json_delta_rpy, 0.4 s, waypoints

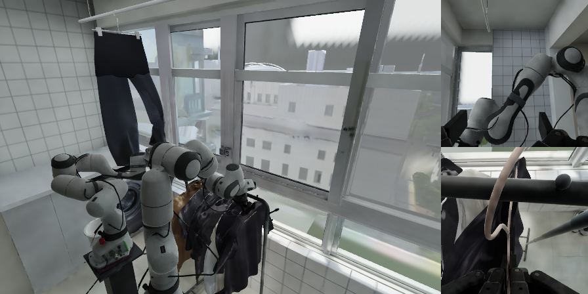R 574 -215 1284, 36 2 -93, 6 -100 0, 6. L 350 160 1580, -5 -93 37, -100 3 -5, 88. Camera -344 -856 2104, 69 63 -36, 67 -74 0

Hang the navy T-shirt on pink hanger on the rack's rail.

{"right": {"position": {"x": -6.1, "y": 5.6, "z": -2.2}, "rotation": {"roll": -0.2, "pitch": 0.2, "yaw": 0.4}, "grip": 0.00}, "left": {"rotation": {"roll": 0.1, "pitch": 0.0, "yaw": 0.0}, "grip": 0.99}}
